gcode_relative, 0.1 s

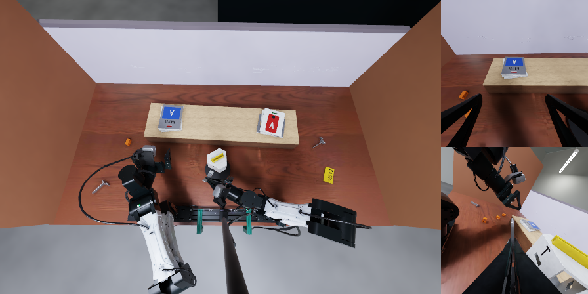R 135 72 192, 47 88 -1, 79 -42 45, 3. L 249 292 208, 93 -4 -37, -4 -100 0, 98. Camera 23 32 896, 34 -1 -94, 1 -100 1

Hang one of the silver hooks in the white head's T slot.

T1 G91 G1 X0.2 Y0.3 Z-0.3 A0.0 B0.0 C0.0 S0.0
